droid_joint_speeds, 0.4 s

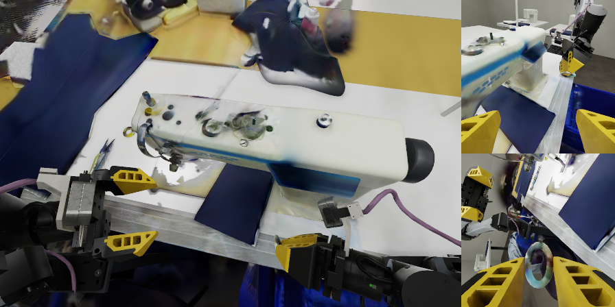R joints 89 61 23 16 15 72, 51 -72 164, 28 88 -38, 28 -45 -85, 27. L joints -52 37 20 5 27 -2, 108 142 232, 17 -97 -18, -97 -19 12, 73. Camera 56 4 563, 39 4 -92, 0 -100 -4

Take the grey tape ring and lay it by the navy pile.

[0.01, 0.70, 0.40, 0.64, 0.28, 0.41, 0.79, -0.48, 0.88, 0.14, 0.90, -0.16, 0.08, 0.22]
